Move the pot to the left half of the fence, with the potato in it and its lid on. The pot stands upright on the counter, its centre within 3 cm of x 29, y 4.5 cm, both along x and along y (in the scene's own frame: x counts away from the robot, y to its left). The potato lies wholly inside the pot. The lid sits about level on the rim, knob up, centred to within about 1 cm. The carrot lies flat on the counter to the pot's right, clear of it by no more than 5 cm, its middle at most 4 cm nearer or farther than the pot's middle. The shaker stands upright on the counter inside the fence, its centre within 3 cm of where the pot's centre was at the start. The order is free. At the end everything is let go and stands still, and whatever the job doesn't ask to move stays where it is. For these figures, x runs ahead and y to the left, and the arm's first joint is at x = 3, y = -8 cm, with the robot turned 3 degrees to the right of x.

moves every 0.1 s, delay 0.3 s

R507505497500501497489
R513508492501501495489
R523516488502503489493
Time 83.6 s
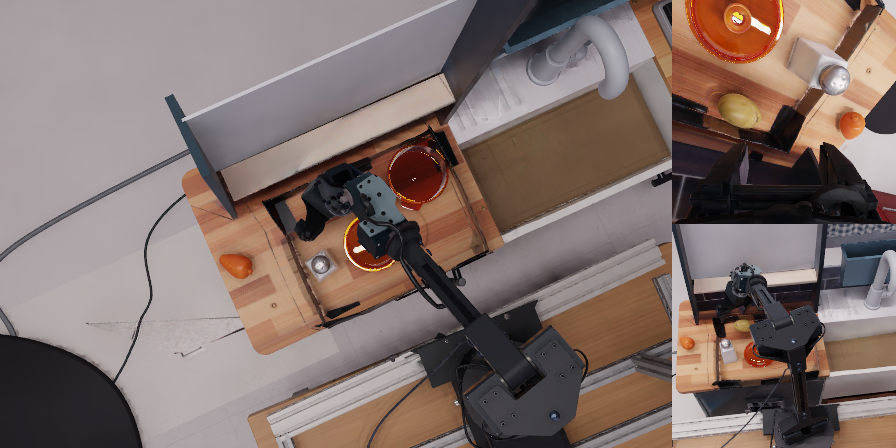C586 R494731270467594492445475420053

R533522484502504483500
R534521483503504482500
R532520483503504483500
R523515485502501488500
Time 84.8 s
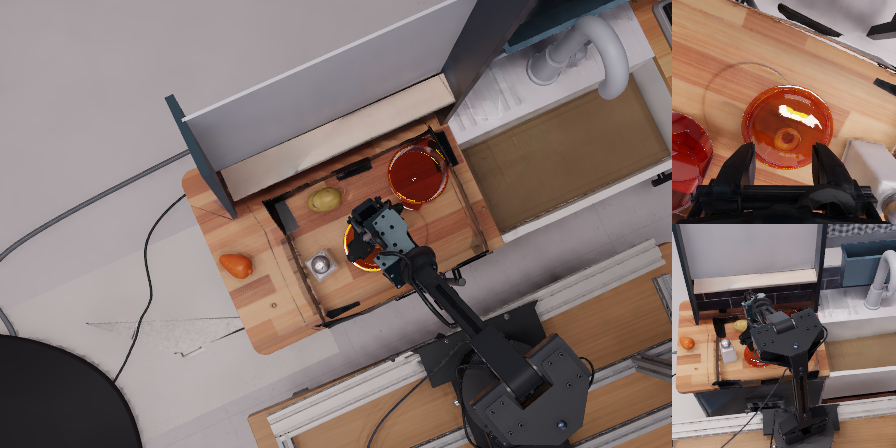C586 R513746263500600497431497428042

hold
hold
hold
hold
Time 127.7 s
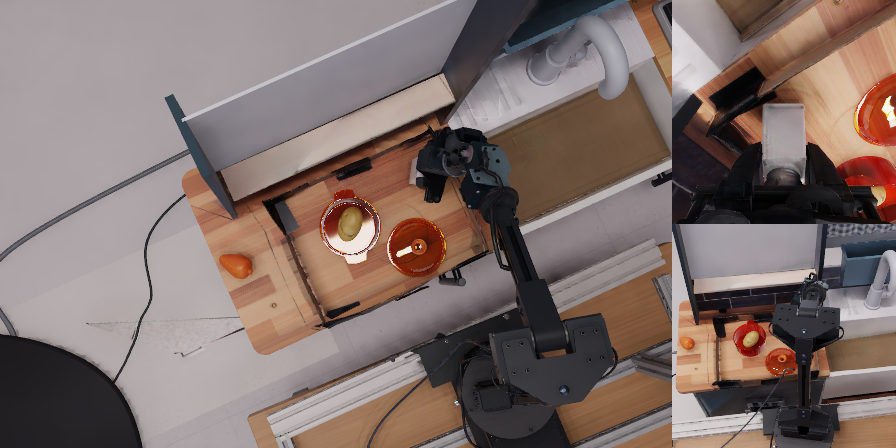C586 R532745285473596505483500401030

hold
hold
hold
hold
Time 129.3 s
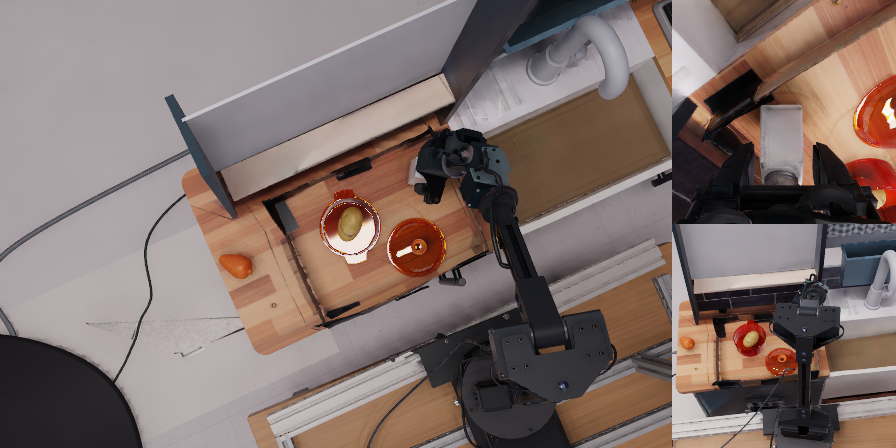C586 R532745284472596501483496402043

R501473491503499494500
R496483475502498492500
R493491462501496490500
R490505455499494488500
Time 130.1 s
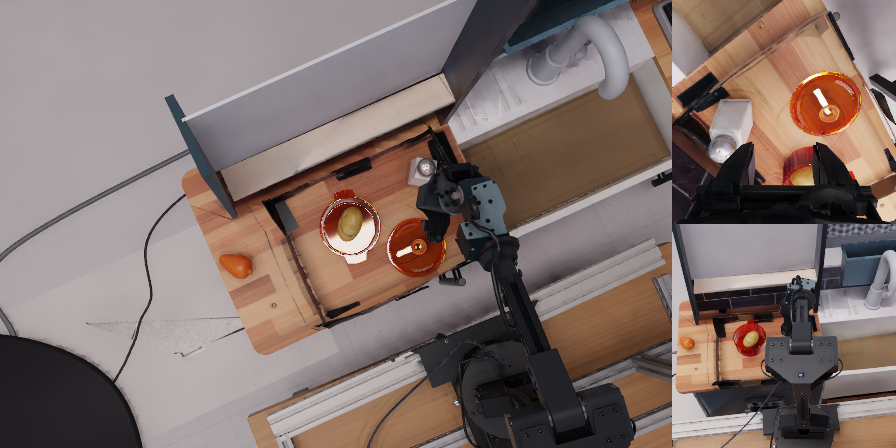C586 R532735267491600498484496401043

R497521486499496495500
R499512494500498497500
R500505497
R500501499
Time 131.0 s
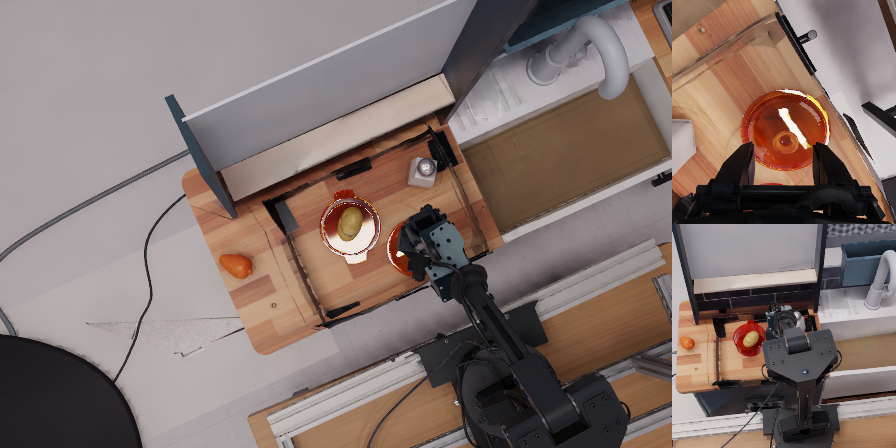C586 R529746259500600499488499401043

R500509499
R500508499
R499508498
R499509498499499500500
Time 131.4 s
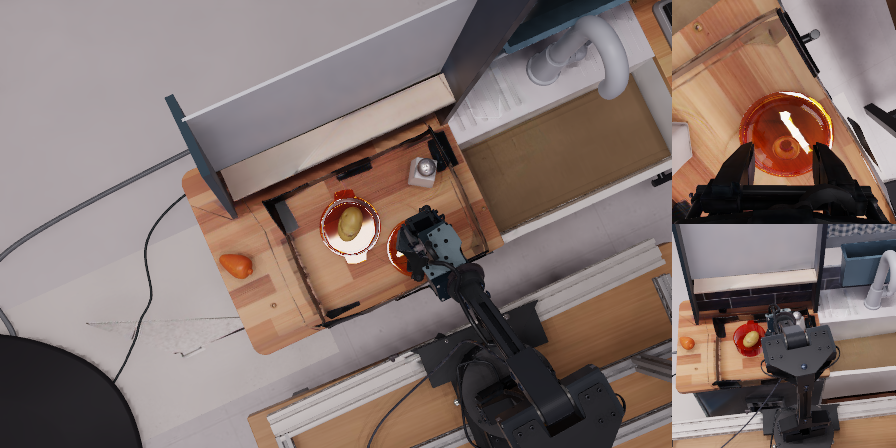C586 R529749259501600499488499401043

R499508498
R500506499
R500503499
R500502499
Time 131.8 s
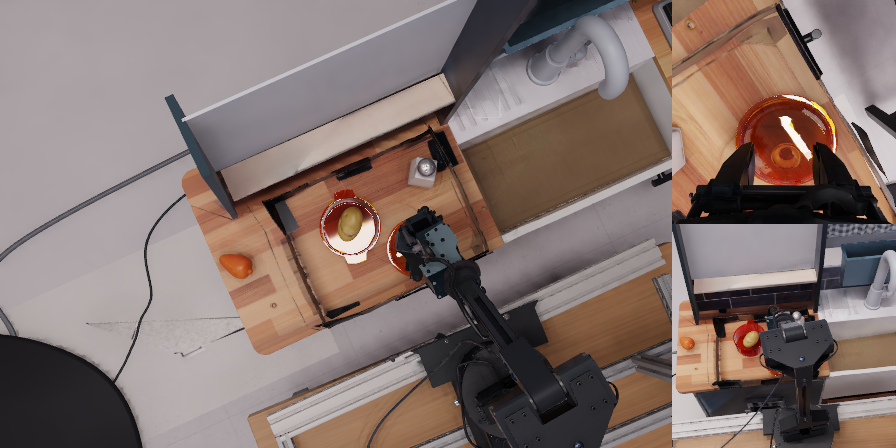C586 R529752259501600499488499401043

hold
hold
hold
R500502499
R500500500
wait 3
R501501499499501500468
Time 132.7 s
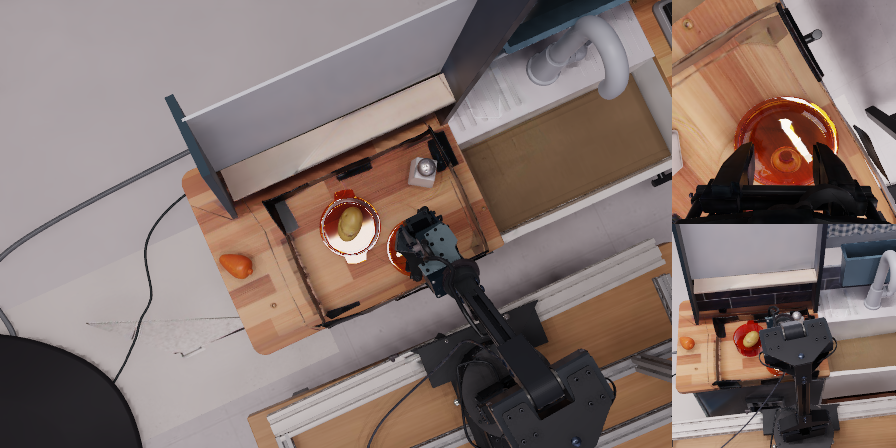C586 R529752259501600499488499401043

R500501499500500500468
R500500500500500500479
R501501498499501500490
R501501498499501500490
R501501499500500499490
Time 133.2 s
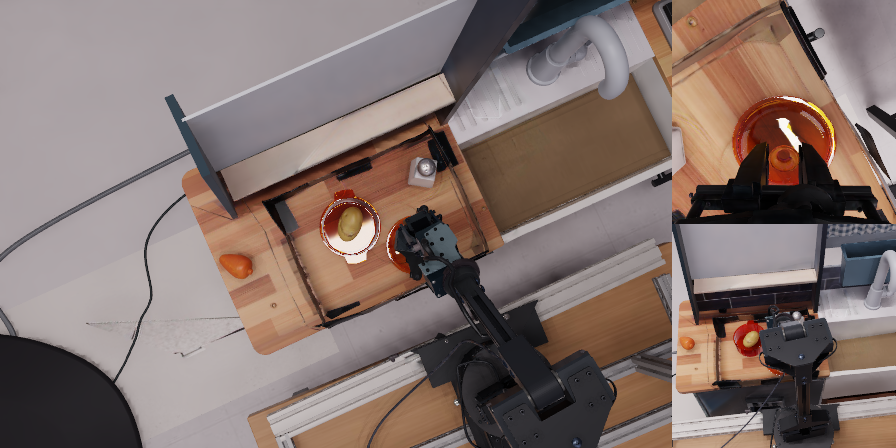C586 R529752259501600500489500401021

R501493500
R499484503
R498477503
R498472505
R497477506503501502490
R497486506503501502490
R497492506503500502490
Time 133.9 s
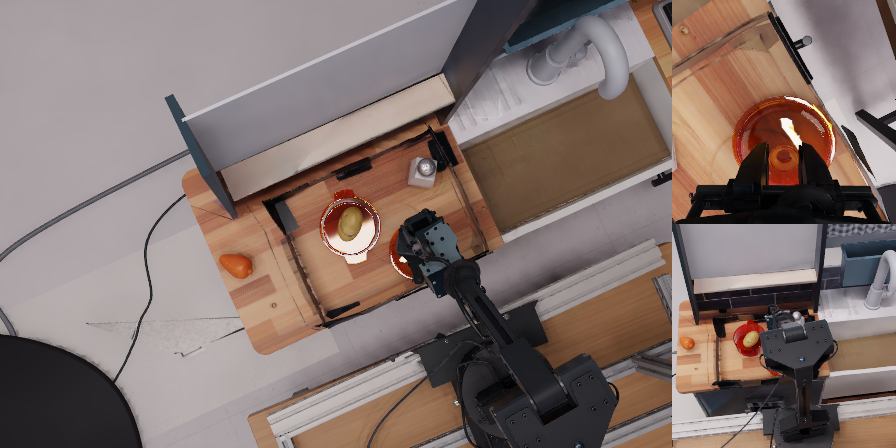C586 R530748258503600495489495401021

R497491506503500501490
R497491506503500501490
R496491506503500502490
R498494504503500501490
R499496502
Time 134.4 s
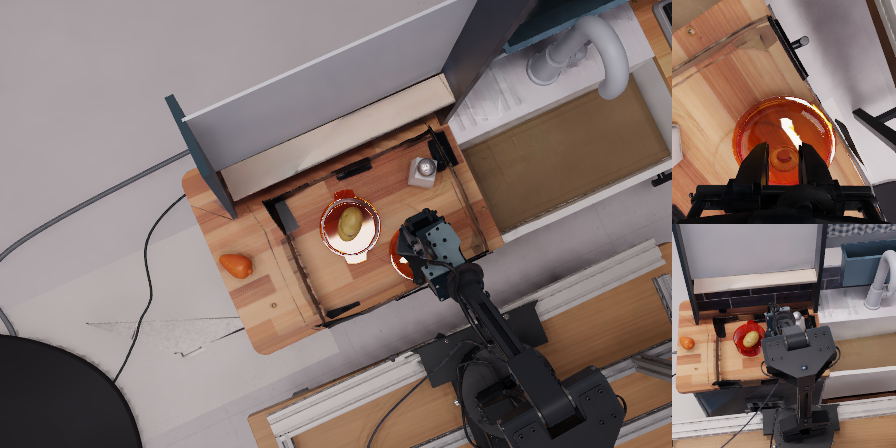C586 R529747258503600495489495401021

R499497502
hold
hold
hold
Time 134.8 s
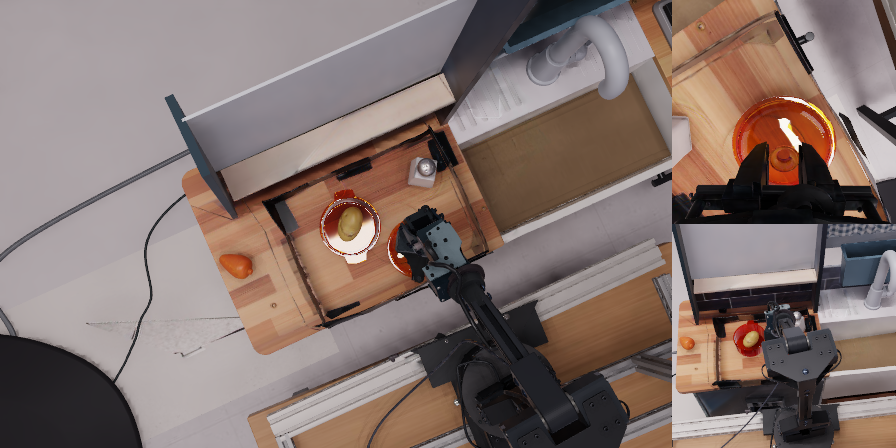C586 R529745259501600497489497401021

hold
R497491500
R494481502
R479480507
R465484510
R456494510500499501490
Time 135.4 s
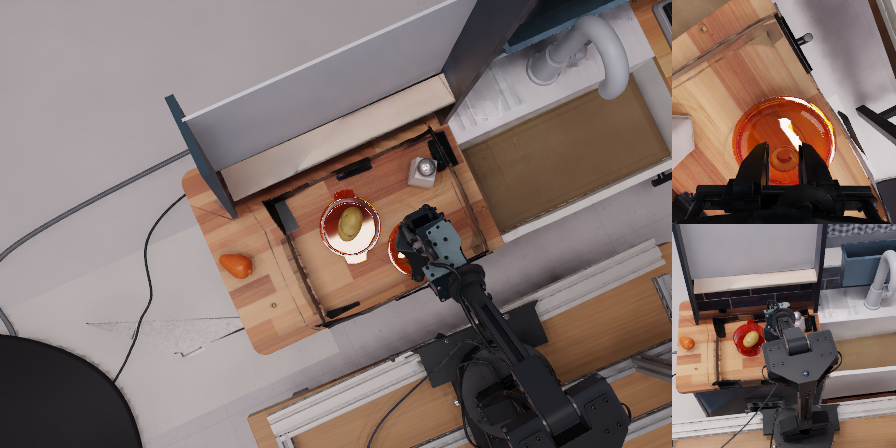C586 R529741259502600496488496401021

R455503510
R464511506
R473513504
R484516501
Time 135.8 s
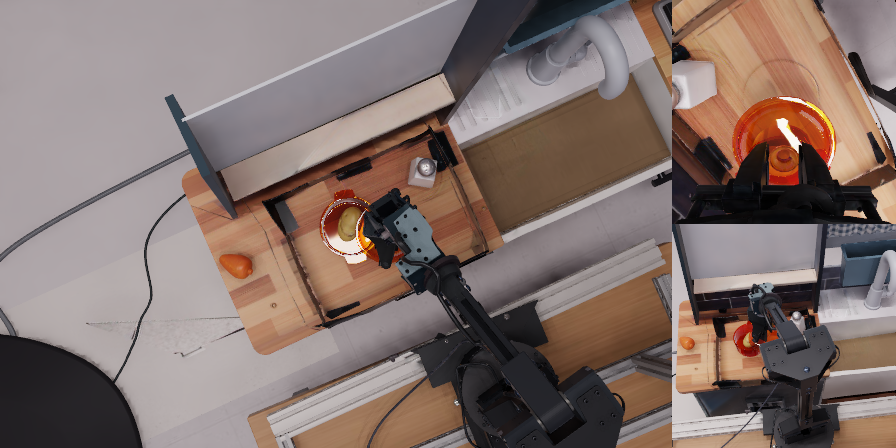C586 R513735265499600500486500401021

R489516501
R494514500
R496512500
R497508499
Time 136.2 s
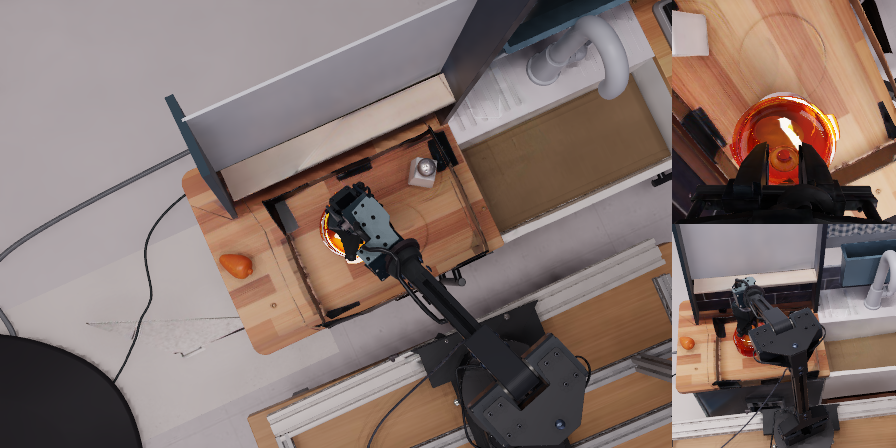C586 R506740266500600498487498401021

R498506499
R498504499
R499505498
R499505499
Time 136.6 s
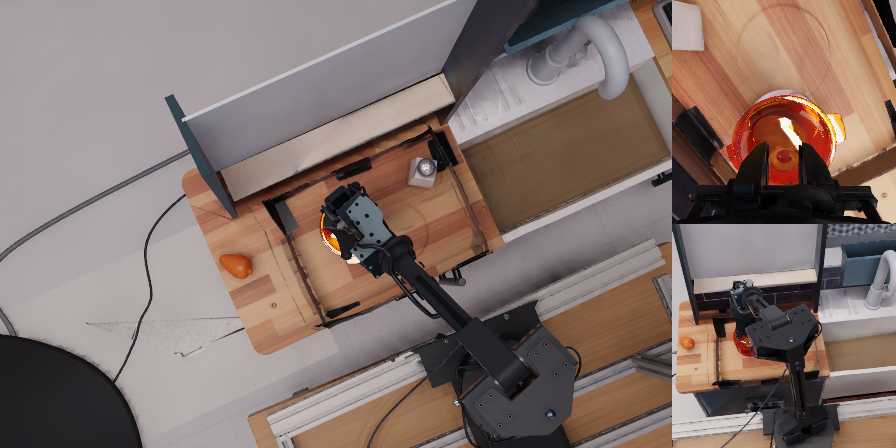C586 R506741266500600498487498401021

R498505499
R499504499
R500502499
hold
hold
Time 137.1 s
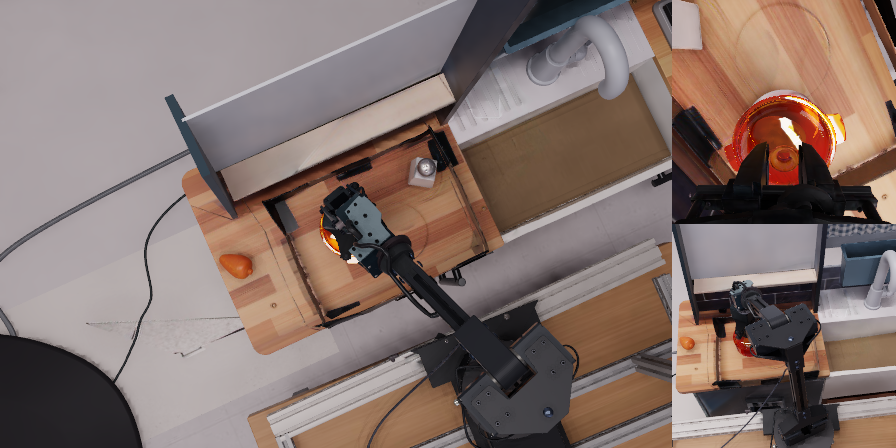C586 R505742266501600498488498401021

R500501500501500500532
R500501499501500500532
R500500500500499499523
R500500500500500500505
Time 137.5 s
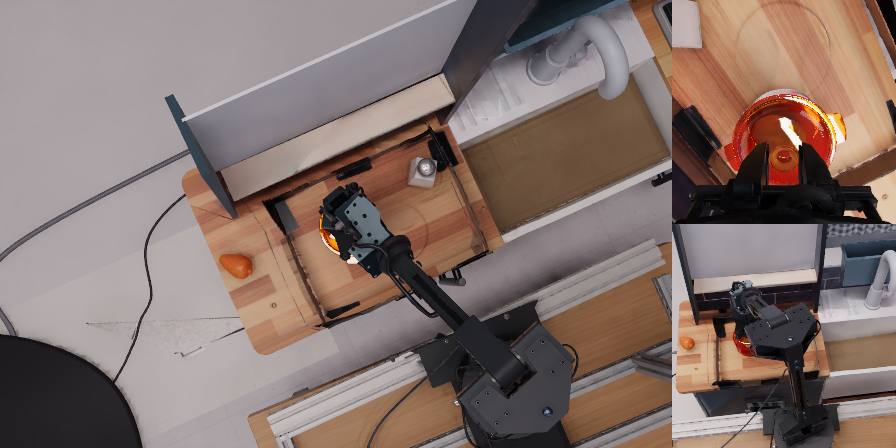C586 R505742266500600498488498401029

hold
hold
hold
R499490500
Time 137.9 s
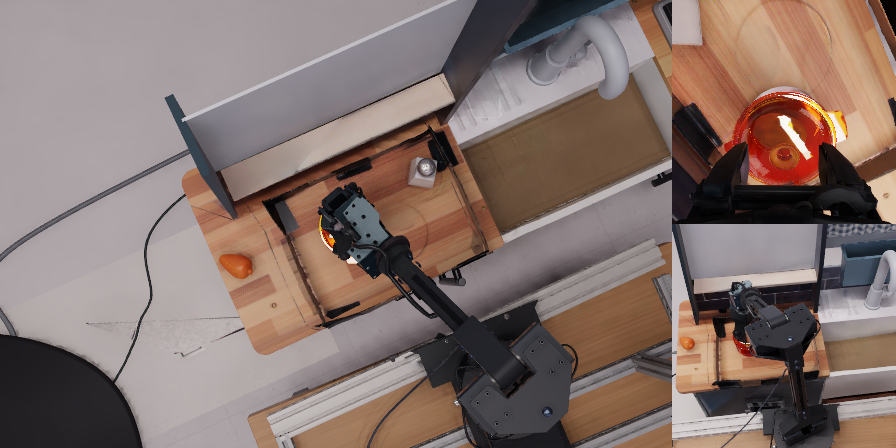C586 R505742266500600499488499401052

R498482500
R489480497501501501500
R479481494502502503500
R467491488503505507500
R460499484504509511500
R452507481504512515500
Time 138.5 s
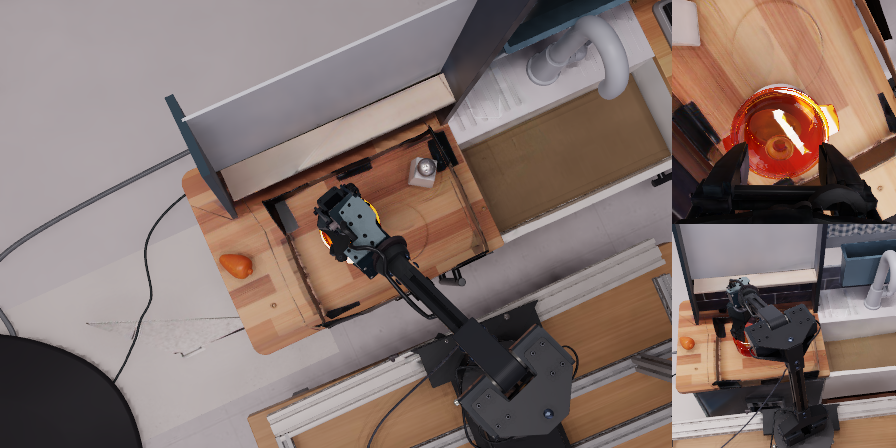C586 R502739264501600497486497401052

R448509480504514517500
R454511480503511514500
R462510482502508510500
R472507488501506507500
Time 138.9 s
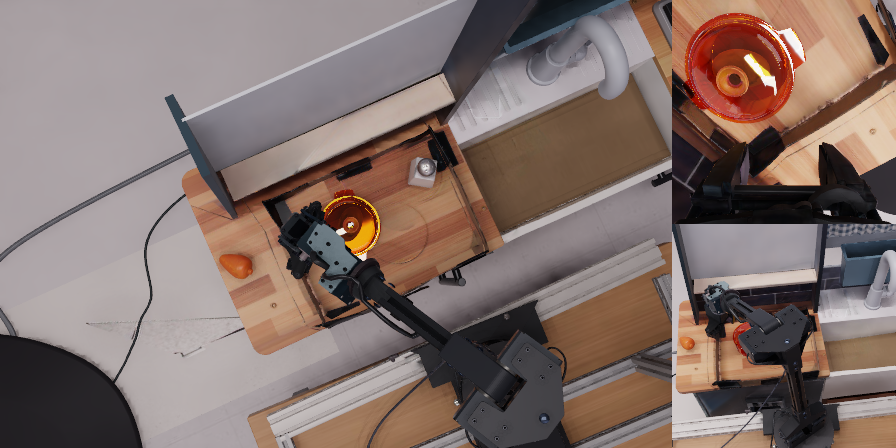C586 R485739259484598507468502405052

R479505491500503504500
R488502496
R494500499
R498499500
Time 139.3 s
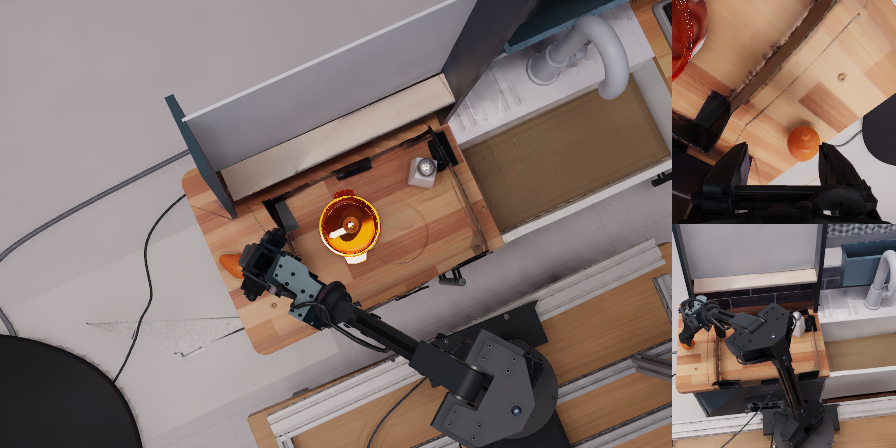C586 R474742254474596510459498409052

R498498502
R498499502
R498499501
R498498501
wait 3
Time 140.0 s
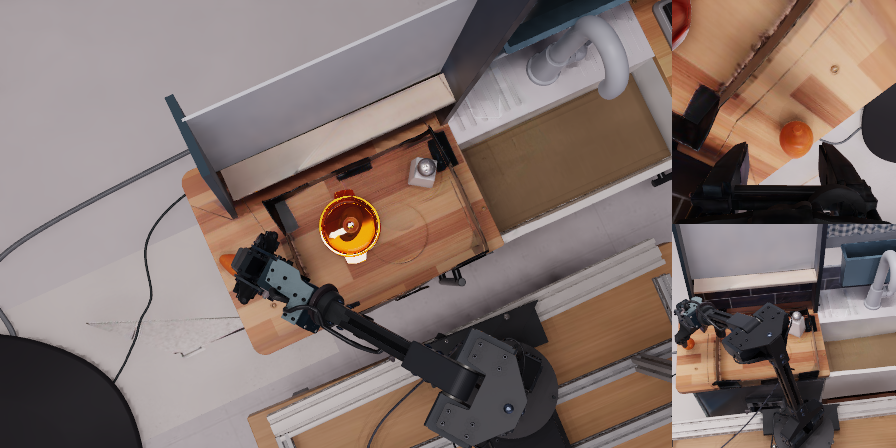C586 R472742253474596510459498409052

R492506498
R485512497
R486520496
R490522498
R495519500
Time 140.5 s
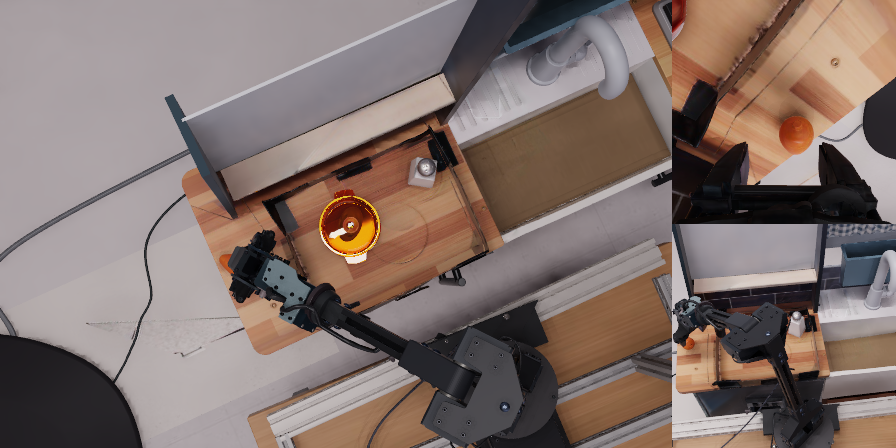C586 R469744253473596510458498409052

R496516500
R497511500
R498508500
R499504500
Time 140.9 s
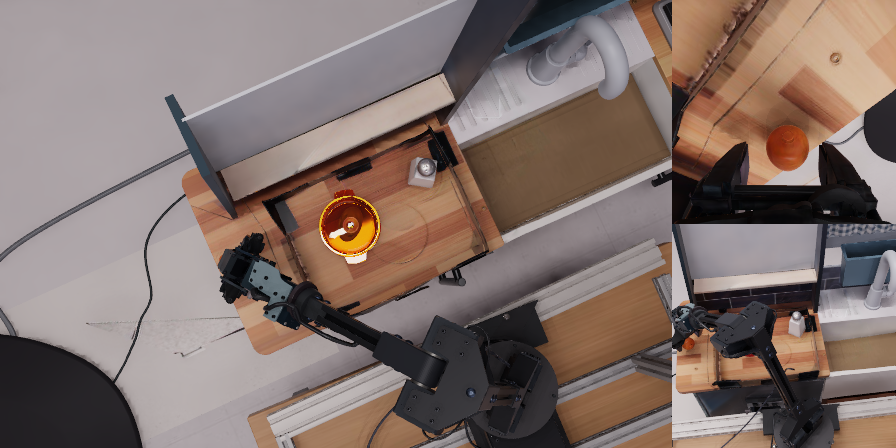C586 R466751253473596510458498409052

hold
hold
hold
R500500499500500501471
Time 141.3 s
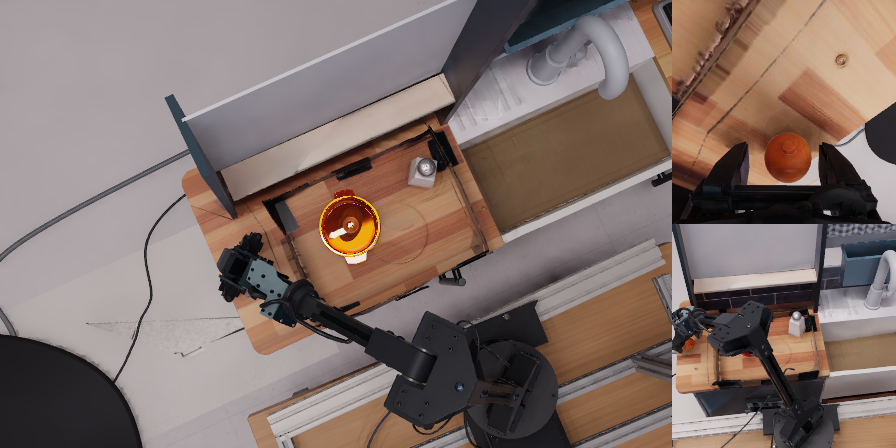C586 R466753254474596510458498409052

R500500499500500501471
R501500499500500500482
R501500499500500500491
R501501500500500500492
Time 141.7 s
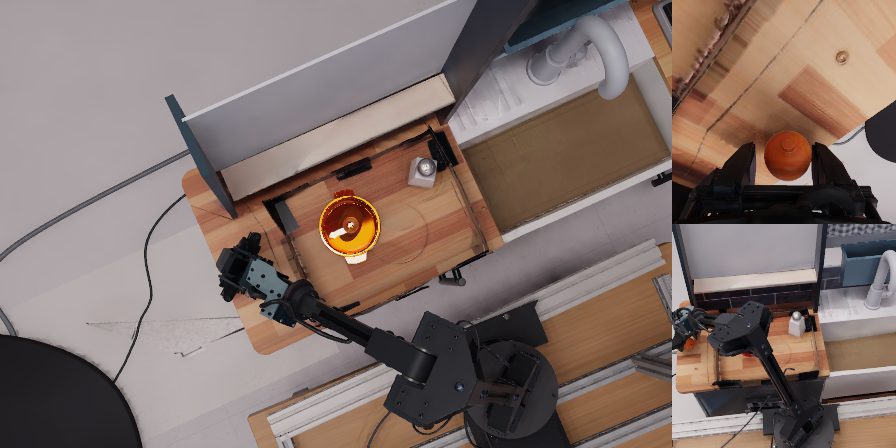C586 R465753254473596510458498409032

R501500500500500500492
R501492500
R500483500
R500477500
R500473501
R498479502
R498488502
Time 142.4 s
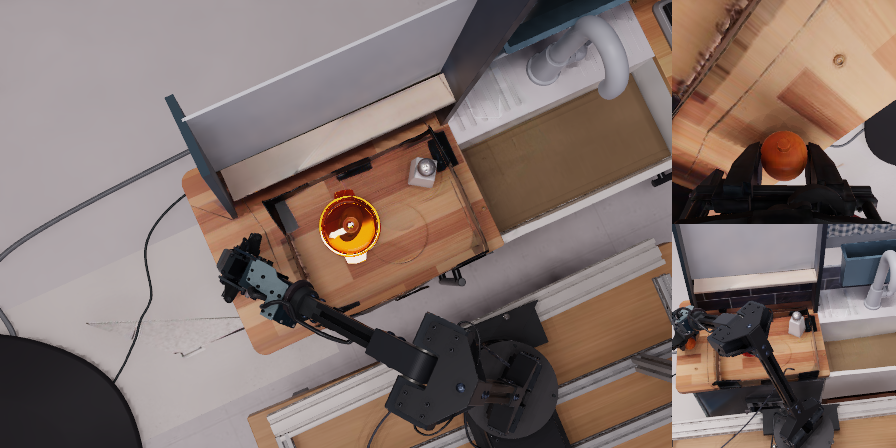C586 R466751253475596509458498409031

R499495501
R500496501
R500495501
R500496501
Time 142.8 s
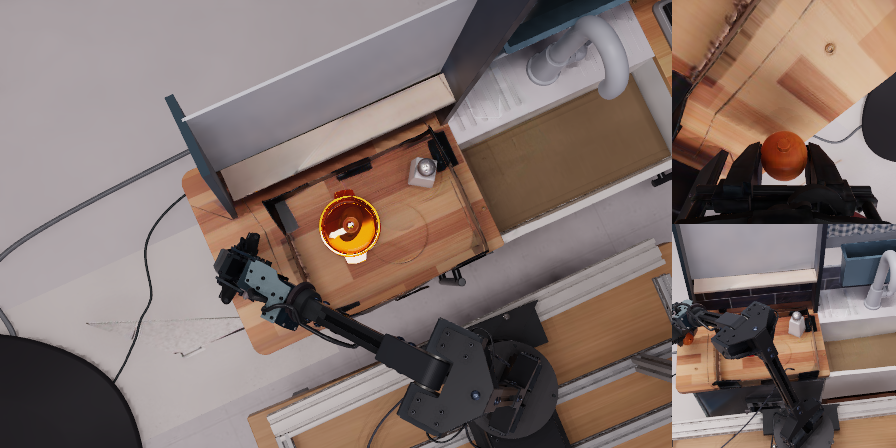C586 R466747253474596510459498409031

R500496501
R500497501
R500498501
hold
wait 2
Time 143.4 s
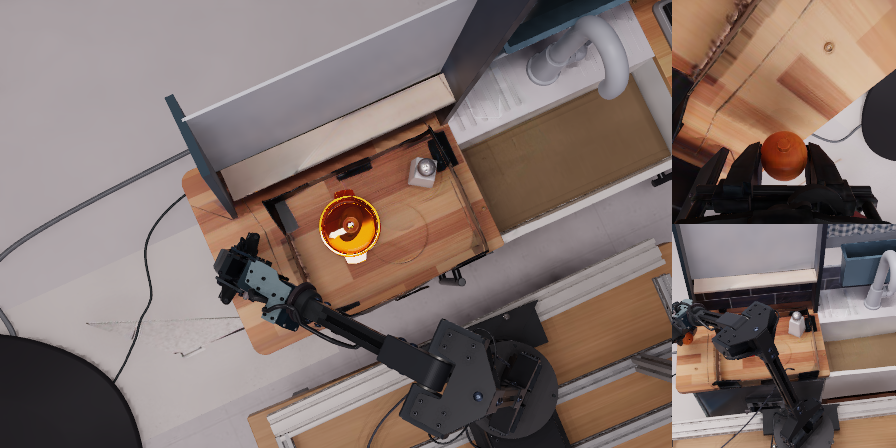C586 R466746253473596510459498409031

R508493502500501500490
R517486505500502499490
R532476508500504500490
R545474511499505499490
R556479515499508499490
R561484518499509500490
